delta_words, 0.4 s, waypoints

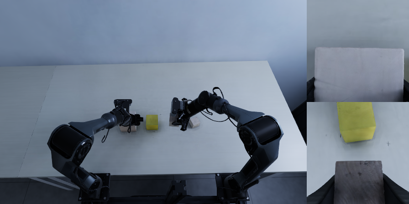R 92 822 412, -52 85 4, 13 3 99, 49. L -143 855 420, -2 94 35, 100 1 1, 79. Camera 911, -1 85 53, 100 2 0

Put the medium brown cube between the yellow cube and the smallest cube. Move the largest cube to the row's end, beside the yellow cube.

R right 10 down 40 away 11 tipaway 1 ccw 8 tipleft 2 close 14 L right 0 tipaway 0 close 13
